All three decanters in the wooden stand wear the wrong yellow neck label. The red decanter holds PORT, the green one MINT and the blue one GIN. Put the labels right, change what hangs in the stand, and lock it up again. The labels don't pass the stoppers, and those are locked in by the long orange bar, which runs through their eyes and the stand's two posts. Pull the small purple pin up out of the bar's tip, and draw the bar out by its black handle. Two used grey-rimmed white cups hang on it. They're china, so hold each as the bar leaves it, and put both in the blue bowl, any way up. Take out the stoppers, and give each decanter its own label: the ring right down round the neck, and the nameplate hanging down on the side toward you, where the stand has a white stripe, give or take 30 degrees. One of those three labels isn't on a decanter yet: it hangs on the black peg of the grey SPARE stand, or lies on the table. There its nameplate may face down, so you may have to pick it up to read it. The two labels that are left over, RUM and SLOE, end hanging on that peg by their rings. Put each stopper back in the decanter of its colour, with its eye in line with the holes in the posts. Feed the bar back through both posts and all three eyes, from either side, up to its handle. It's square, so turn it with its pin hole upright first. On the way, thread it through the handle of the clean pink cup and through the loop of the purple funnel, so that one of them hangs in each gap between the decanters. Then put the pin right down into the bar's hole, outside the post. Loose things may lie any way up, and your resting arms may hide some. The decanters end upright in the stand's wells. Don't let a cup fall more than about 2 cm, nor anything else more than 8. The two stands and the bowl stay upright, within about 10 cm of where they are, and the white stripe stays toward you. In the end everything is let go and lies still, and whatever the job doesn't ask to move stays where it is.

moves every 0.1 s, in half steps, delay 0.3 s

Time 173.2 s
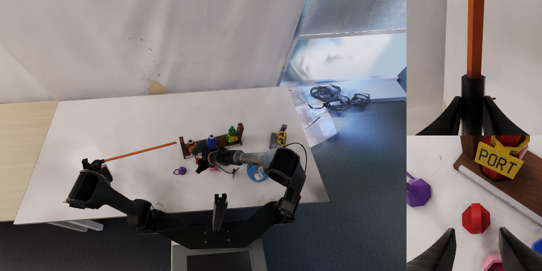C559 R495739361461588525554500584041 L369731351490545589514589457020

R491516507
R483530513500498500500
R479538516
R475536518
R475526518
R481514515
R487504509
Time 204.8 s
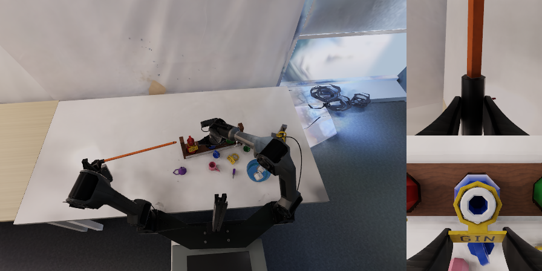C559 R510735381489598516592504538047 L369731351490545589514589457020

R500504506520500506500
R500502506518500505500
R500504506518500505500
R500504506518500503500
R500502504514500503500
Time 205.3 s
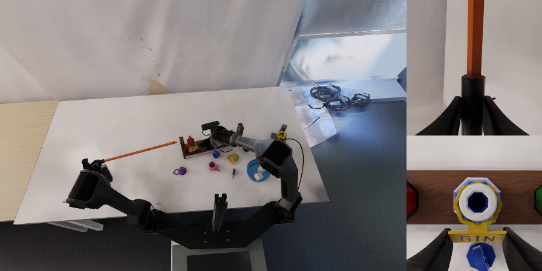C559 R510738382486595528592502538047 L369731351490545589514589457020

R500502506514500503500
R500504506514500505500
R500500506512500505500
R500500504512500503500
R500502504510500503500
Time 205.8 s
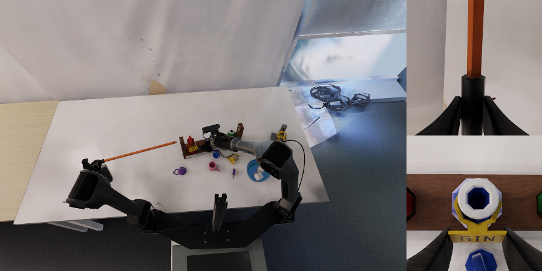C559 R510740382484592536592500539047 L369731351490545589514589457020

R502502502508500501500
R502500502
hold
hold
hold
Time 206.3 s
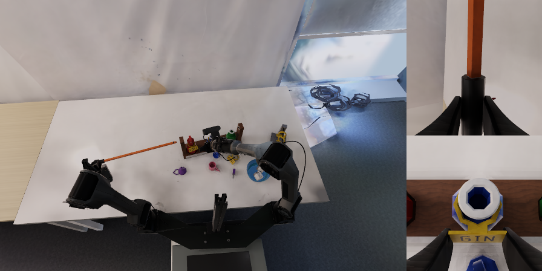C559 R510741382482589542592500538047 L369731351490545589514589457020

hold
hold
R502498500500500500514
R502498500500500500510
R502498500500500500505
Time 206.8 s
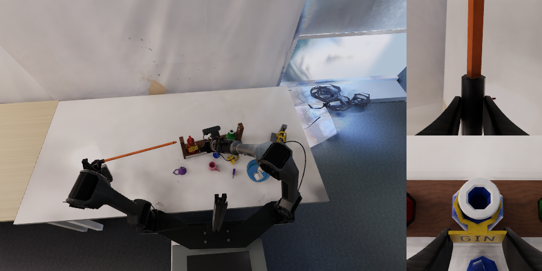C559 R510741382482589543592500539047 L369731351490545589514589457020

R498496502
R498496502
R498496502
R500486496
R501478490
R503472486
R507472483
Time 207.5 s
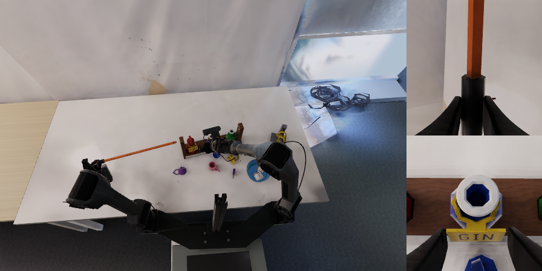C559 R510741382483589543592499539058 L369731351490545589514589457020

R512476479496496498500
R514478475496492496500
R518488469494482496495
R521498465492472493495
R521510465490468493491
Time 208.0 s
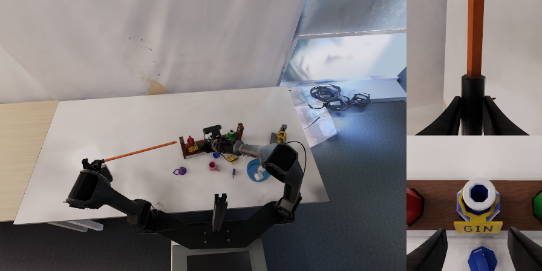C559 R511735380481588543592501540058 L369731351490545589514589457020

R516514471492472495491
R512514479494476498491
R509512485496480500494
R505506492498488502500
R505506492498490502500
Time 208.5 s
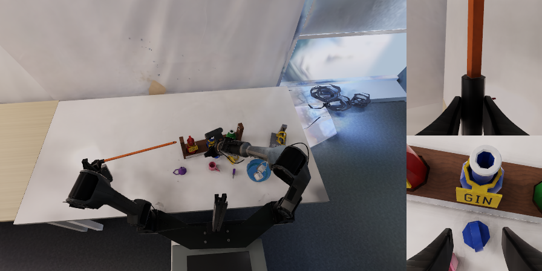C559 R514735373477591534583500555045 L369731351490545589514589457020

R505506492498490500500
R507508490498486500500
R509508491498486500500
R504506494498492502500
hold
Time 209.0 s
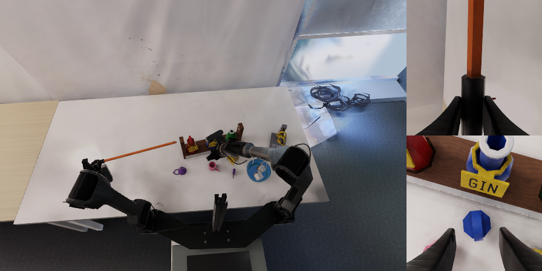C559 R515737371475592530577501563041 L369731351490545589514589457020

hold
hold
hold
hold
hold
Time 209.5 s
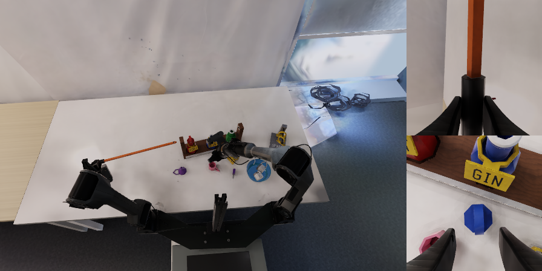C559 R515738370474593527574502567041 L369731351490545589514589457020

hold
hold
R495516508
R491532513502498500500
R489544517
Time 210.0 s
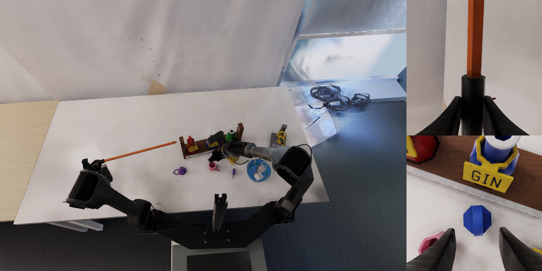C559 R516738370473592527574502567041 L369731351490545589514589457020

R491546517
R493540515
R495526512
R497514508
R498504506500498498495
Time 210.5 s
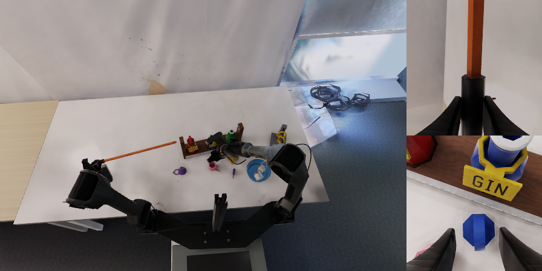C559 R514744372472592528574502568041 L369731351490545589514589457020

R498502506500498498495
R498502504500500500491
R496502504500500500491
R496502504500500500491
R498502502500500500491
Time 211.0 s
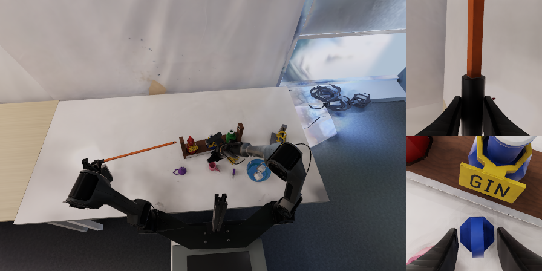C559 R514746373472592527573502568036 L369731351490545589514589457020

R498500502500500500491
R500500500500500500491
R500500500500500500491
R500500500500500500492
R500500500500500500494
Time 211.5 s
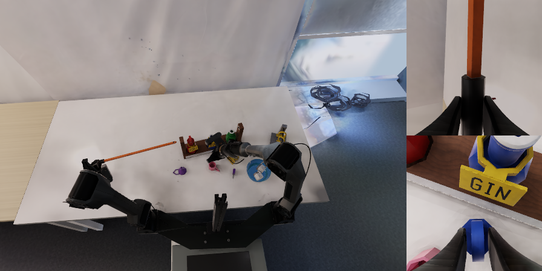C559 R513746373472592527573502568019 L369731351490545589514589457020

R500500500500500500495
R500500500500500500495
R500500500500500500495
R500500500500500500495
R500480500500500500506
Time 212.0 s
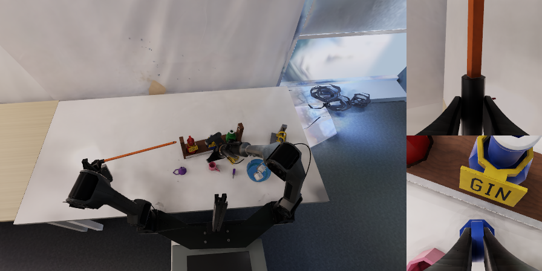C559 R513746373472592527573502568010 L369731351490545589514589457020

R500460500
R502462500
R502474500
R502488498
R502492498
R502492498
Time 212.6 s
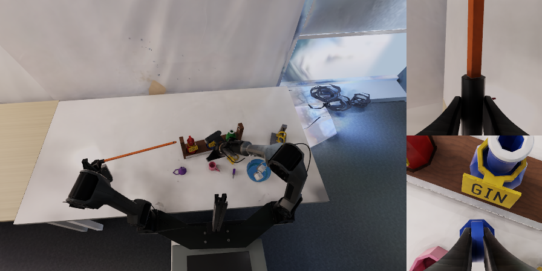C559 R513742374472592527574502568009 L369731351490545589514589457020

R502492500
R500494500
hold
hold
hold
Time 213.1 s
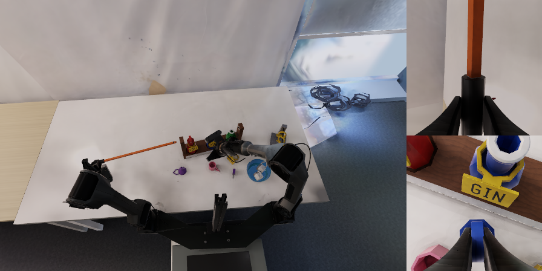C559 R513742373473592527573502568009 L369731351490545589514589457020

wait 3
R497476508500508500500
R493452515498514500500
R490420525498524502500
R488402531498530502500
R487404535498532502500
R489414537500530502500
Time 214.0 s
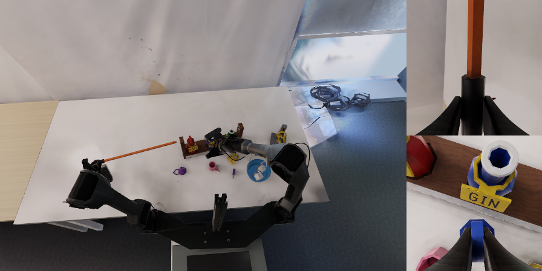C559 R513736375474592528576502565010 L369731351490545589514589457020

R491436545500528500500
R490456551500528498500
R491482545498526496500
R497500536498522494500
R502508526498518494500
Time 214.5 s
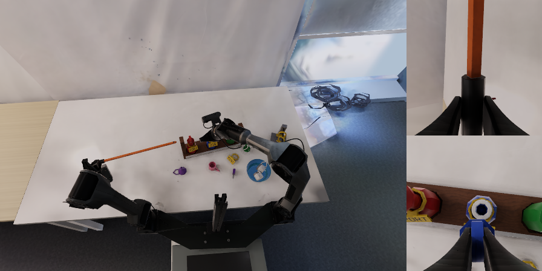C559 R509717384477591534587504548010 L369731351490545589514589457020

R505510518498512496500
R505514510500506496500
R504520506
R504526506
R504530504
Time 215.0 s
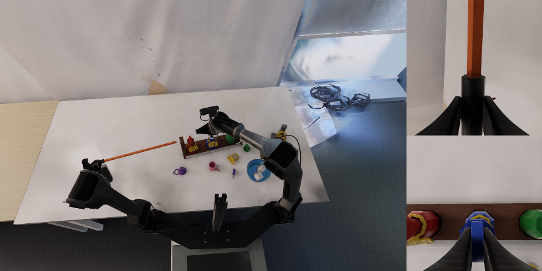C559 R507715389482592536593504538010 L369731351490545589514589457020

R504528504
R502522502
R502518502
R502516502
R502516502
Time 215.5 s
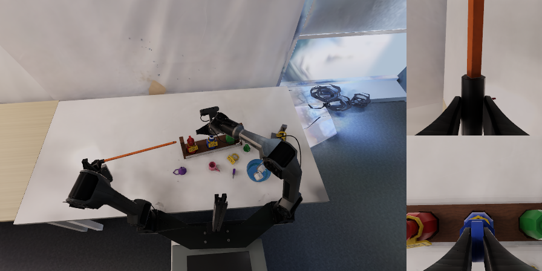C559 R508717389483592536593503537010 L369731351490545589514589457020

R502516502
R502512502
R502508500
hold
hold
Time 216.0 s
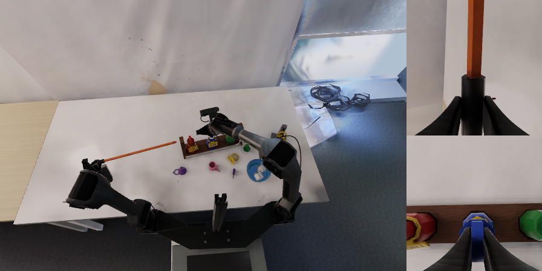C559 R508718390483592536593502537010 L369731351490545589514589457020

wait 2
R500502500
R500506502
R500510502
R502512502
R502512502
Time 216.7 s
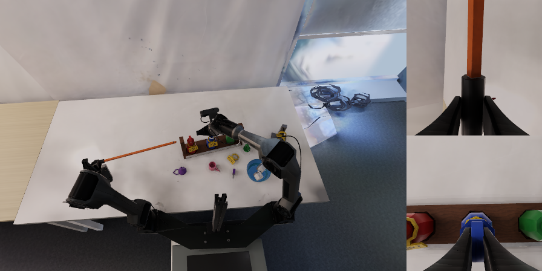C559 R508719390484592536593502537010 L369731351490545589514589457020

R502510502
R502510502
R502512502
R502514502
R502512502
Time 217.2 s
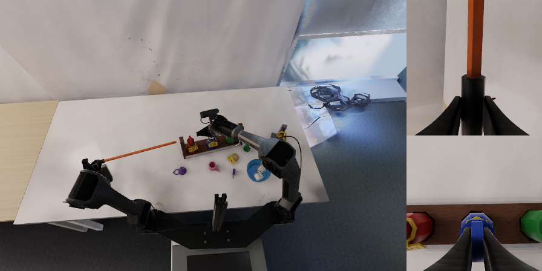C559 R508721390484592536593502537010 L369731351490545589514589457020

R502512502
R500510502
R500514502
R502516502
R500514500
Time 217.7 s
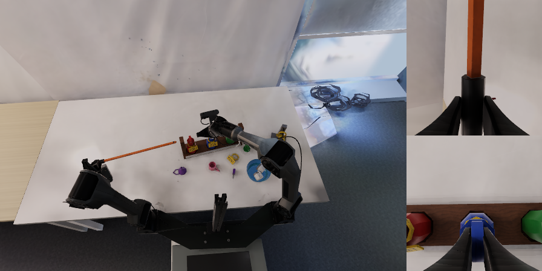C559 R508723390484592536593502537010 L369731351490545589514589457020

R500512500
R500508502
R500504502
hold
hold
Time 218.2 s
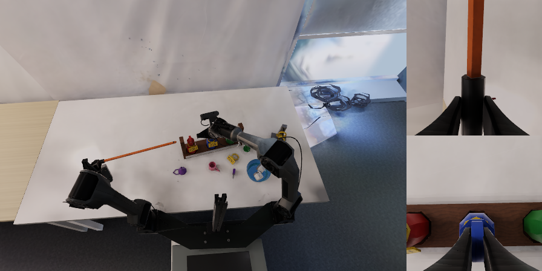C559 R508726390484592536593502537010 L369731351490545589514589457020

hold
R500502500500502500519
R500502500500502500519
R500500500500500500512
hold
hold
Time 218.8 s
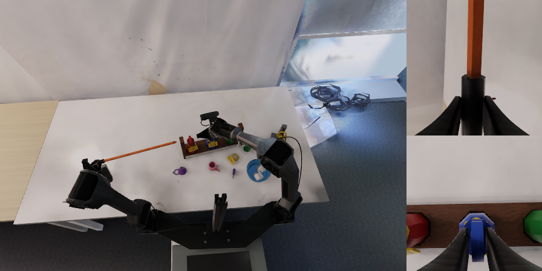C559 R508726390484592536593502536021 L369731351490545589514589457020

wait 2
R502488494
R503478488
R505468482
R508458481
R510458477496506500500
R508460475496510502500
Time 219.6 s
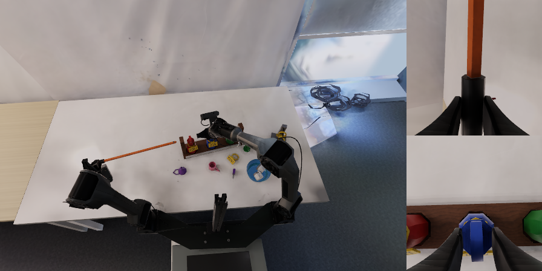C559 R508725390484592537593502536028 L369731351490545589514589457020

R510468473494522504500
R514478471491534507500
R523494466489542507500
R529508462489546507500
R535522459488548505540
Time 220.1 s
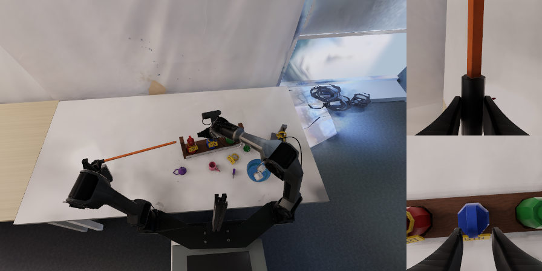C559 R510720386487592536595502530028 L369731351490545589514589457020

R541532457488550503540
R543538461488550501527
R545538463488550501508
R543540467490548501500
R540540469490548501500
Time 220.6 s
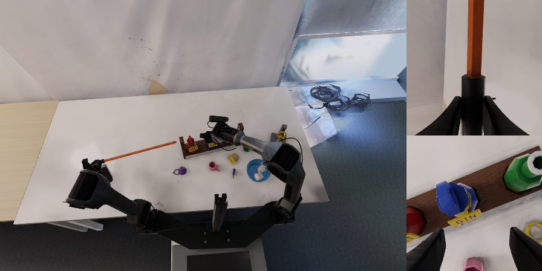C559 R516724378493594532600508498064 L369731351490545589514589457020

R540542471490550501500
R538544473490550501500
R538548473490550501500
R536550473488548501500
R528536480490536501500
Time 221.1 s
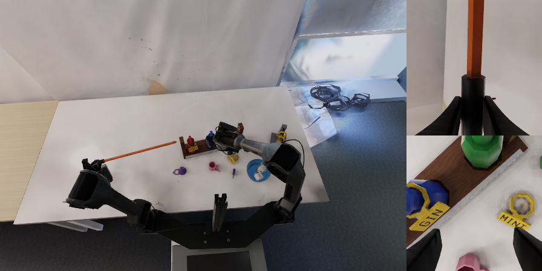C559 R523732371502596527593508465069 L369731351490545589514589457020

R523532482492532501500
R521528484494528502500
R521528484492526501500
R521526484492524499500
R515518487494518500500
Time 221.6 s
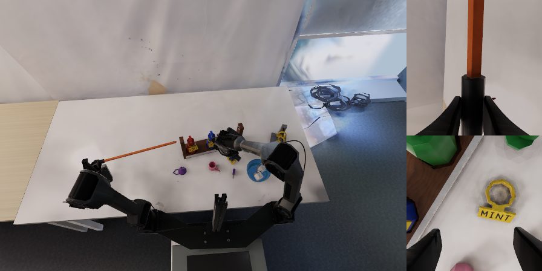C559 R528739367507597522581507442069 L369731351490545589514589457020

R513516489496516500500
R515516489496516500500
R515518489494516500500
R517520487494518500500
R515518489494516500500
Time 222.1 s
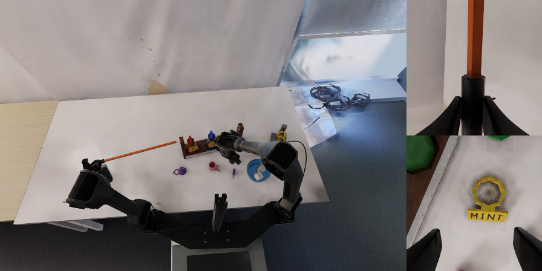C559 R530742365509598519574507433069 L369731351490545589514589457020

R511512491496512500500
R509508493496506500500
R507504492
R506504494
R506504494
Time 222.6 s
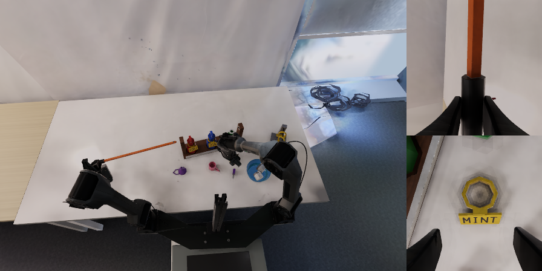C559 R532745363510598517568506427069 L369731351490545589514589457020

R506502494
R504502496
R504500496
hold
hold
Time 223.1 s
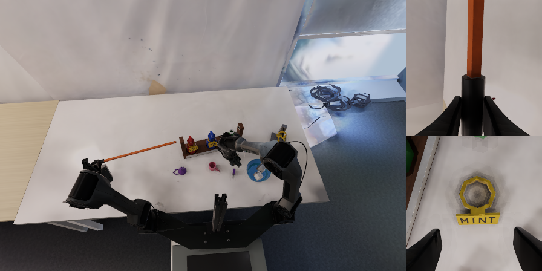C559 R532745363509598516567506426069 L369731351490545589514589457020

hold
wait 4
R504518504
R507536509
R509550513
R507552515502496500500
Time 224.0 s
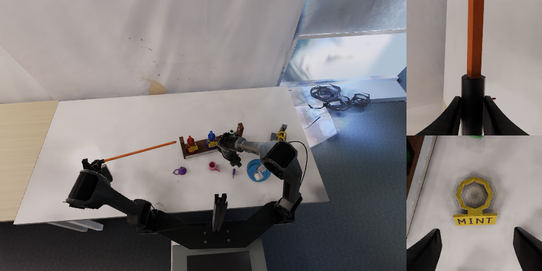C559 R533746363510598515567504426069 L369731351490545589514589457020

R503536514
R499518512
R495506510
R495504508504498502495
R495502508502498502495
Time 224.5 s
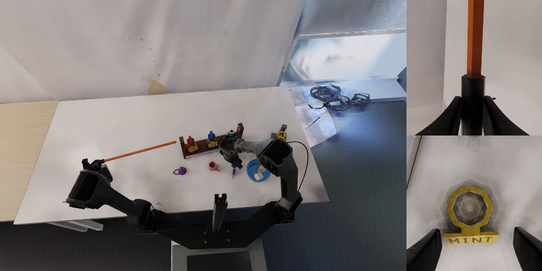C559 R535753363511598514567503426069 L369731351490545589514589457020

R495502508502498502491
R498502506502498500491
R498500504502498500491
R498500504502500500491
R498500502500500500491
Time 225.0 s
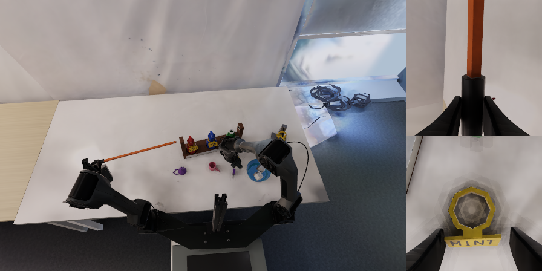C559 R535754364511598514567503426060 L369731351490545589514589457020

R498500500500500500491
R498500500500500500491
R498498500500500500491
R498498500500500500495
R498500500500500500495
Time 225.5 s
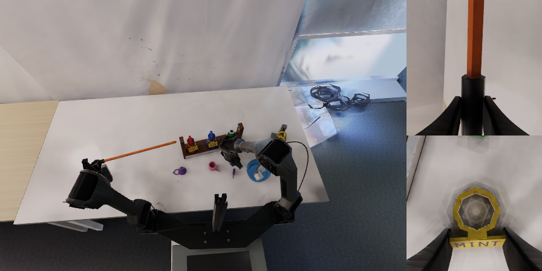C559 R535754364511598515568504426047 L369731351490545589514589457020

R498484500500500500495
R498468500500500500506
R500456500
R500448498
R500462496
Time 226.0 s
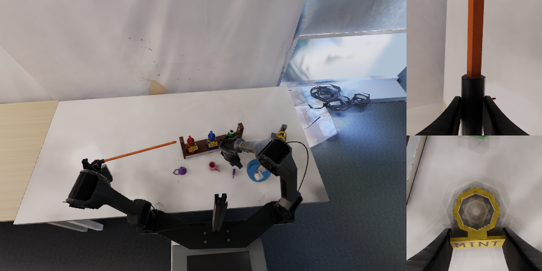C559 R535754364511598515567504426047 L369731351490545589514589457020

R500476496
R500488496
R498492496
R498492496
R498492496
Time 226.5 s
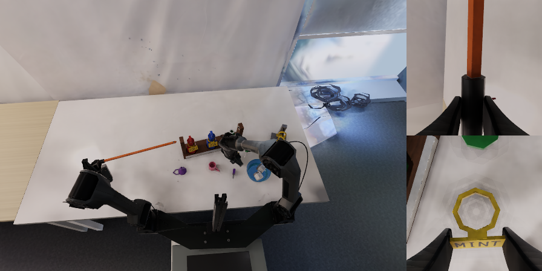C559 R535748365511598515567504426047 L369731351490545589514589457020

R498492498
R498494500
hold
hold
hold
hold
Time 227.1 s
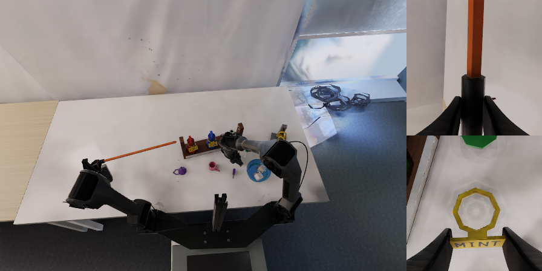C559 R535747364511598515567504426047 L369731351490545589514589457020

R500488506502490500500
R499476514502480500500
R500460524502466498500
R504450532504456498500
R505444535504452496500
R507442535506450496500
R505444537506450494500
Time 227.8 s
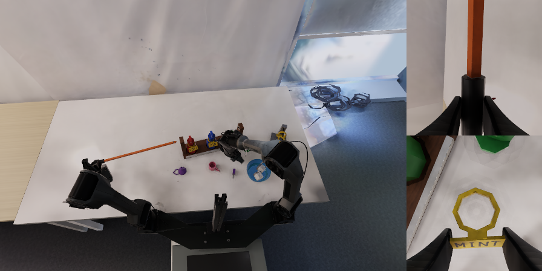C559 R534743367508598517576505435047 L369731351490545589514589457020

R505446537508450495500
R505452542508450495500
R504458546508448495500
R506468555506448494500
R506476557506450494500
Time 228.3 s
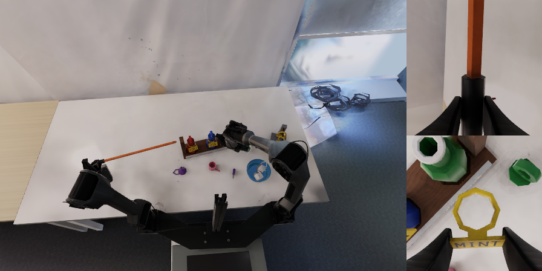C559 R534731374502598522593506465047 L369731351490545589514589457020

R503486542504466498500
R503498538502468498500
R501506536502470498500
R501506538502470498500
R500506532502480500500
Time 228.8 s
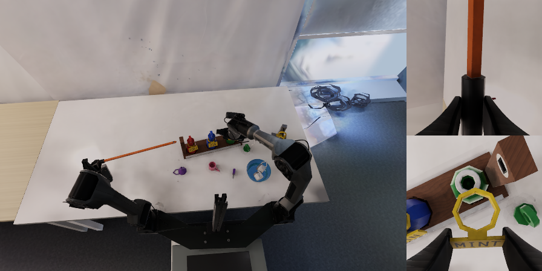C559 R535725383498597524600503496047 L369731351490545589514589457020

R498506528502478500500
R498508526502476500500
R498508524504480500500
R499512518504488502500
R497518514
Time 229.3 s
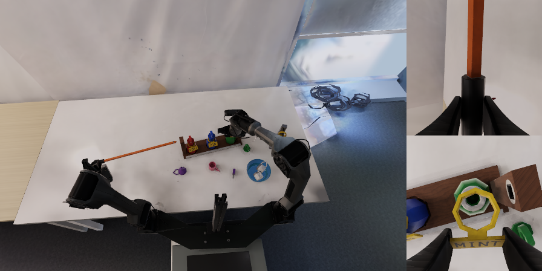C559 R536725388495597523599502514047 L369731351490545589514589457020

R497524510
R500524506
R502522504
R502516504
R502514506
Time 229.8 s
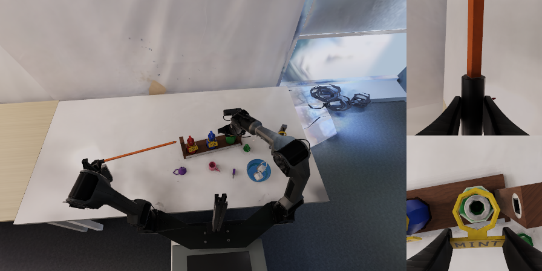C559 R535726391492597524598503521047 L369731351490545589514589457020

R502512506
R502512504
R502510504
R502506502
hold
